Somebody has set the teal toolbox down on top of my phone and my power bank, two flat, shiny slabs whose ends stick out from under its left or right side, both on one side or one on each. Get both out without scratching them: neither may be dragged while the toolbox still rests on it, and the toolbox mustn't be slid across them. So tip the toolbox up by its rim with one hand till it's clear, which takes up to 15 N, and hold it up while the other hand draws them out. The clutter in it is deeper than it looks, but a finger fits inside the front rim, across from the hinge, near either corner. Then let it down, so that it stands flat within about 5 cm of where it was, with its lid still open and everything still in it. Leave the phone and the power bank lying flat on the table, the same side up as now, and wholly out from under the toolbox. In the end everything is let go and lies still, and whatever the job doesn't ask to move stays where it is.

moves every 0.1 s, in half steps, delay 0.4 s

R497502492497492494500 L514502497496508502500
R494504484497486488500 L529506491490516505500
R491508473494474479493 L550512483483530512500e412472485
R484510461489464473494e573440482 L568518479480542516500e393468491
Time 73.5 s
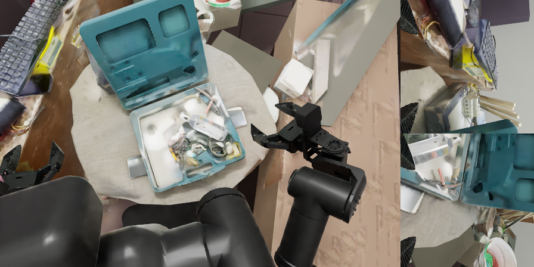C574 R547672314451557565579498561095e546652197 L381673297489526596599501511095e404648149

R484512459487458469484e581430488 L574522476478546518500
R485516455487458467487 L574524476478544516500
R486518457489460469480 L572522478480544516500
R484518457489460469485 L572524480480546516500
R486518459487458469480 L570526481480546516500
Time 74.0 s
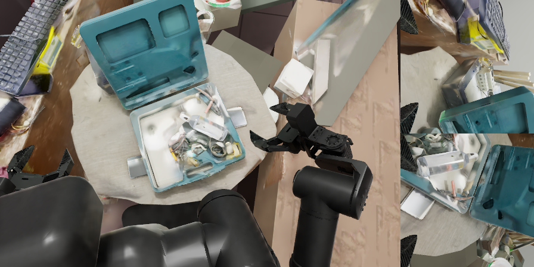C574 R545673309448568552564490576089e555645195 L394676293509538592599509486095e389645149

R484518459487458469486 L571526483480546516500
R486520461489460469481 L571528485480546516500
R484522459489458471486 L569528485482546516500
R484524461487458471480 L567532487482546516500
R486524461487458469486e551436545 L565536485480544516500e451506644
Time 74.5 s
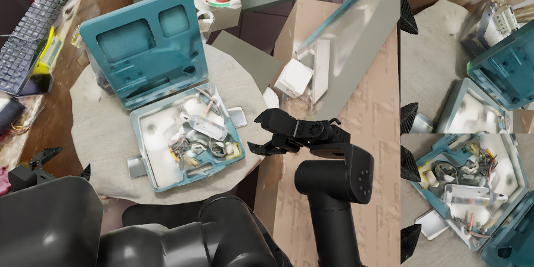C574 R541677298456586526529486595062e569632197 L412685286536559572583514446095e367643160

R484524463489458469488e550434553 L563536487480544518500
R486528461487458469494 L559536490482546518500
R489526467487464475500 L554532494485542514500
R489524473490468479500 L544530495485536514500
R492518481494478484500 L530522497491522509500
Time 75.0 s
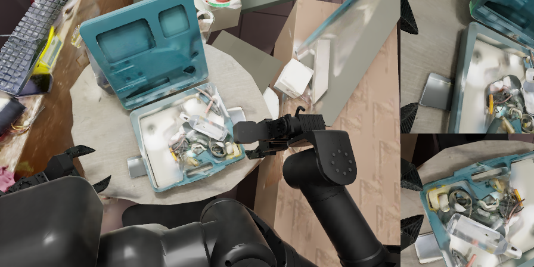C574 R538683289478597503487494599036e581618206 L431697279550579535550507414095e351644193

R492512485495484490500e514472539 L520514502495514507500
R497506492495492494500e508480523 L508508499496508502500
R500502496 L502500504
hold
hold
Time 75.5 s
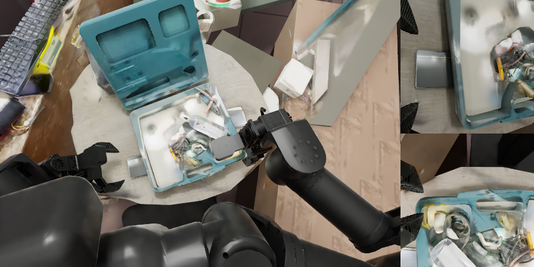C574 R536688283494600494465504594033e587610217 L441703276549586513526500403095e351645216

hold
R498510500 L500506500
R496520496 L502512500
R495534494 L506522501
R497542492500502500500 L512530501
R499546490 L516534498
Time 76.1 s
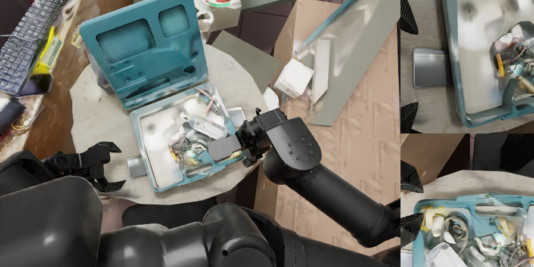C574 R536688283496600492463506593033e588608220 L442704277549586511524499403095e352644219

R501544490 L514534499
R501538494498500498494 L512534499
R502532496498500498494 L510534499
R500522498500500500494 L508530497
R502516498 L506526497
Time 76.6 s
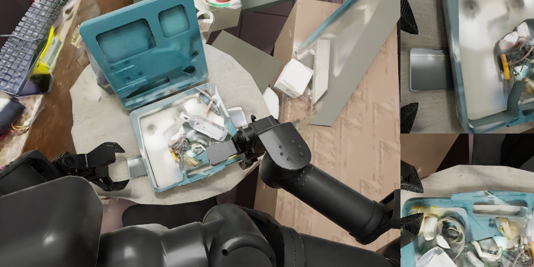C574 R534697282496600493464505593033e589608223 L443710277549587512524500403095e353646218

R502510500500500500473 L506518497
R502506500498500498474 L504514498
R502502500498500498483 L504506498
R502502498500500500484 L504502498
R502498498498500500484 L504500498
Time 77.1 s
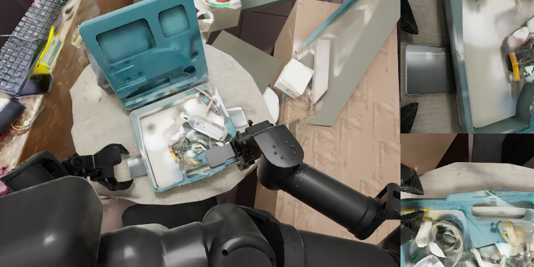C574 R534703281496600493464505593022e589608225 L444717278549587512524500403095e355648218

R502496500496500500484 L504500498
R500488502492500499490 L504500498
R500480502490500497490
R500474504488500497490
R499472506486500497490
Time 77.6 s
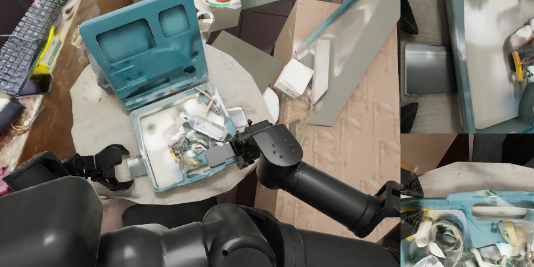C574 R534703281496600492464506593017e589608228 L444718278549587511524499403095e355648217

R499478508490500499490
R501484508494500499490
R501492506
R500496504
hold
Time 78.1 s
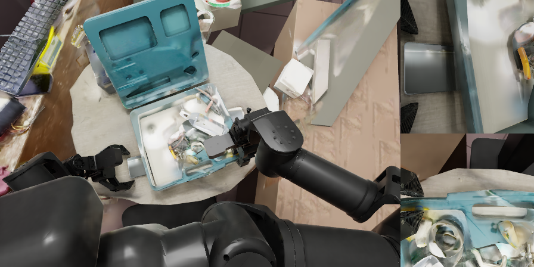C574 R534698282498598482464516592017e589608233 L445718277549586511524499403095e355648217

hold
L500500500500500500470
L500498500500500500470
L500498500500500500473
L500500502500500500485
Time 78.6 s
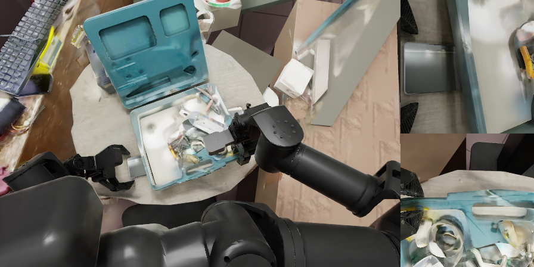C574 R534697282498598480464518592017e589608235 L445718277549586511524499403095e355648217

L483500496500500500491
L467500493500500500491
L434500487500494502490
L414500483500488502490
L406500482500486502490
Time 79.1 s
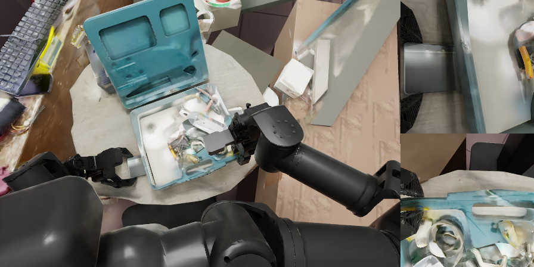C574 R534697282498598480464518592017e589608235 L445718277549586512523500403075e354647216

L406500482500488500490
L416500483500490500490
L424500486500490502490
L451498491500494502490
L465500496500496502490
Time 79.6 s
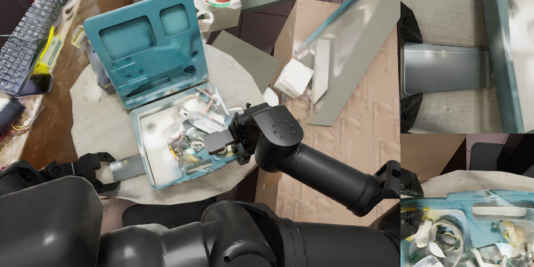C574 R534697282498598480464518592017e589608235 L428718273548586515530500405075e345639205

L484500500500498500521
L492500501500498500521
L498500500500500500518
L498500500500500500509
hold
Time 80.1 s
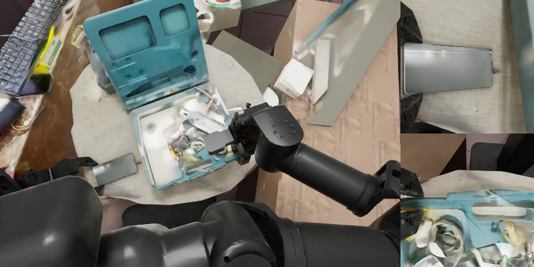C574 R534697282498598480464518592017e589608235 L414718271547586518536500407077e339629197

hold
hold
hold
hold
L502476498
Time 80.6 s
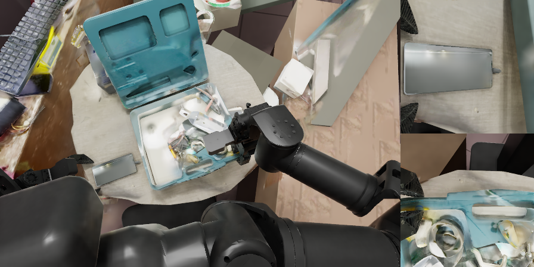C574 R534697282498598480464518592017e589608235 L414718271547586518536500407096e339628197

L504452498
L528416495500500496493
L549394489497500492493
L575392484499502492478
L589402483501502490480
L606414479501502488468
L609426481499500488477
L623436481499502486471
